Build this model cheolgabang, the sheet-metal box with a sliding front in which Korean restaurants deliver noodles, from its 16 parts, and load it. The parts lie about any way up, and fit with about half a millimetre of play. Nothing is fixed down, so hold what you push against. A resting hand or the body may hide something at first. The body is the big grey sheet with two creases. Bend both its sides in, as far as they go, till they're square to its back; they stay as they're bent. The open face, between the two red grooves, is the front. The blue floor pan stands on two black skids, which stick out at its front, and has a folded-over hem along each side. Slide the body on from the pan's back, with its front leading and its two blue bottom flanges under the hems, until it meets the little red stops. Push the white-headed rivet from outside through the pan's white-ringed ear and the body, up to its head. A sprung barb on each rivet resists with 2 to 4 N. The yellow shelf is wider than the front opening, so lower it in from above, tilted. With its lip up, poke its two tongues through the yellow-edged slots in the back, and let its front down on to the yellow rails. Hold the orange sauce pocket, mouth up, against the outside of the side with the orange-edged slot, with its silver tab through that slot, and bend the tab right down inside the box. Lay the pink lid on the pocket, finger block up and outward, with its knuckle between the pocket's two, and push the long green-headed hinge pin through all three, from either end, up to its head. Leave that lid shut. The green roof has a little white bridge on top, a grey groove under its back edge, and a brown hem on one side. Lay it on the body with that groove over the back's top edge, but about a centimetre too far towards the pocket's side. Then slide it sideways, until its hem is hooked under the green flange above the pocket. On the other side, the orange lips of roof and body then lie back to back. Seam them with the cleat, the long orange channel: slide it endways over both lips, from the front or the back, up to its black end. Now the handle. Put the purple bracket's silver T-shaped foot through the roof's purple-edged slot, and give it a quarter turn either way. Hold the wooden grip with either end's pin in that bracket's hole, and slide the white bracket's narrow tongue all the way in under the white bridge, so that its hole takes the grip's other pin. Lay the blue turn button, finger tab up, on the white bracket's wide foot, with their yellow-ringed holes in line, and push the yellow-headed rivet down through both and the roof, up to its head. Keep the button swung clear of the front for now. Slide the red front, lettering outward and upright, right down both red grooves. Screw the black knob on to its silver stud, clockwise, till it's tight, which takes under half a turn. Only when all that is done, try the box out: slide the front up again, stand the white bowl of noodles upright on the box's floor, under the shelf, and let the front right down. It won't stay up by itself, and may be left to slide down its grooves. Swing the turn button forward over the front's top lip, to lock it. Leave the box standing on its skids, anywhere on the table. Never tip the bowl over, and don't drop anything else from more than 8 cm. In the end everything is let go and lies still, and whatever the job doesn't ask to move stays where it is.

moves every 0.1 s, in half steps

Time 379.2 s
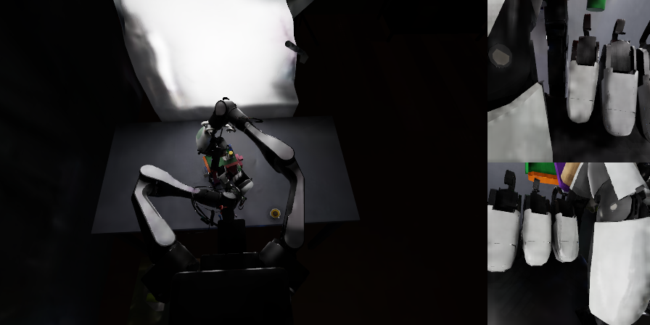C562 R476755399544572447588453509000 L482773386430546555567569528018

R516534501501500492500
R517534502501500492500
R517534502500500493500
R515534503500500493500 L500500500500500500525
R516534501501500492500 L500500500501500502525
R517534502501502492500 L500500500500500500519
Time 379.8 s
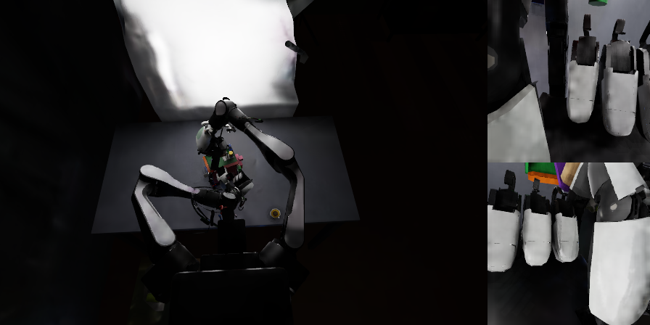C562 R476755399544572447588453509000 L483774385431547555567569526027

R517534502501502492500 L499498506503500500512
R517534502501500492500 L496496508503498500508
R514534502501500492500 L498496507503498500506
R514534502500500493500 L498498504503500500505
